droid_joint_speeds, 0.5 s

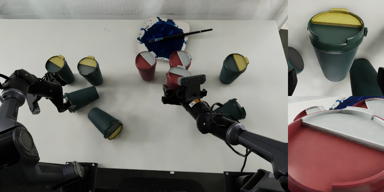R joints 36 88 -38 43 -19 -14, 327 -55 147, 75 41 -51, 31 -91 -27, 78. L joints 25 93 -56 -23 55 -83, 296 367 121, 23 -22 -95, 86 50 9, 99. Camera -2 -13 843, 38 10 -92, 6 -99 -8

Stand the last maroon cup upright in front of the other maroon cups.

[0.30, 0.70, -0.02, -0.08, -0.82, 0.10, 0.40, 0.00, 0.00, 0.00, 0.00, 0.00, 0.00, 0.00]
